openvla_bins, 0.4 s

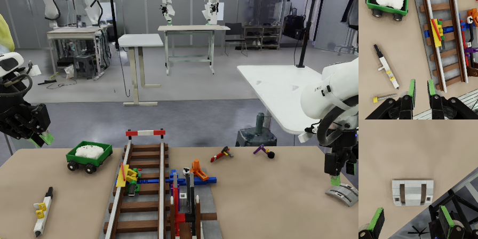R 491 181 787, 15 97 21, 82 -24 52, 83. L -330 51 642, 39 71 59, 92 -28 -27, 20. Camera 557, -1 -90 -43

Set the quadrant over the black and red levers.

128 128 128 128 128 128 255 119 126 130 116 116 114 61
